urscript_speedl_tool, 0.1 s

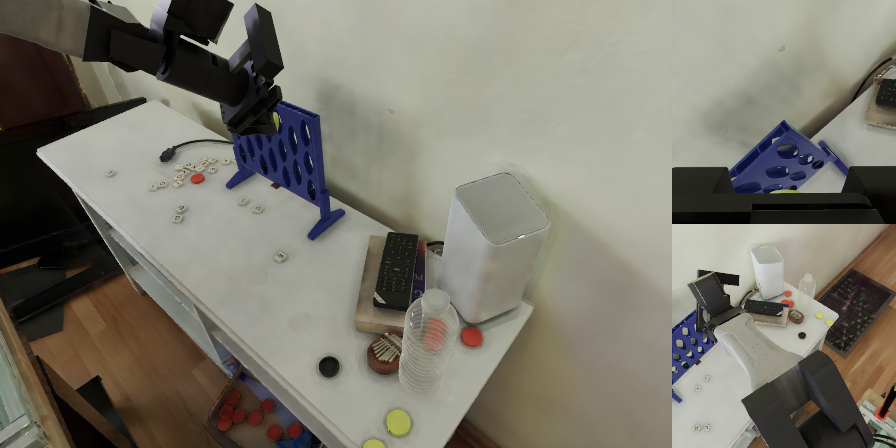R -127 334 593, 63 62 47, 21 44 -87, 28. Camera 585, -3 69 72, 100 5 0

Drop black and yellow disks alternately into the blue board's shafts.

speedl(in_tool([-0.006, -0.125, 0.014, 0.24, 0.10, -0.68]), a=5)
rq_move(185)
